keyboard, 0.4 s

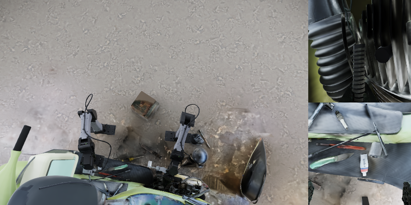R -398 1516 -54, -6 88 -47, -99 -2 11, 94. L 75 1621 -187, -35 46 -82, 30 88 36, 8. Camera 1820, 0 97 24, 100 0 0

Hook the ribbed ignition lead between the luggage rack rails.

L> d1 x8
